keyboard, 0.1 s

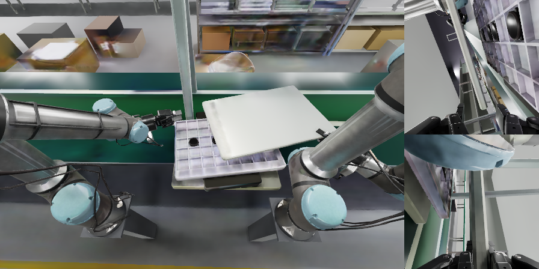R 486 551 410, -62 -3 78, 3 -100 -1, 21. L -112 547 520, 94 0 33, -10 95 28, 47. Camera 744, -1 80 60, 100 1 0

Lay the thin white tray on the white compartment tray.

R> a4 x21 L> d2 k1
